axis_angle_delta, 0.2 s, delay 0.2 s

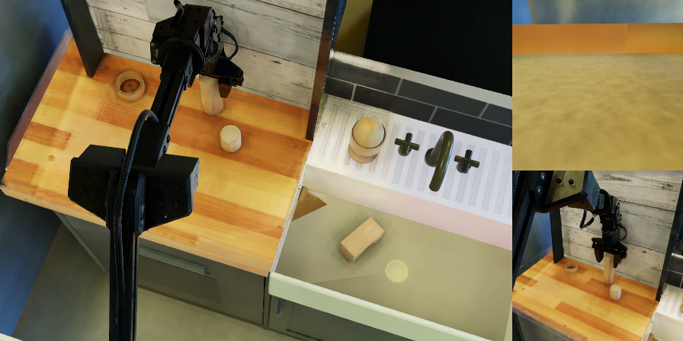R 442 87 169, 9 0 -100, 2 -100 0, 44. Camera 15 -132 1011, 36 13 -93, 33 -94 0

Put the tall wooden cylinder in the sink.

position: -0.1 0.0 -0.3; rotation: -0.35 0.94 0.06 0.2; gripper: 0.0
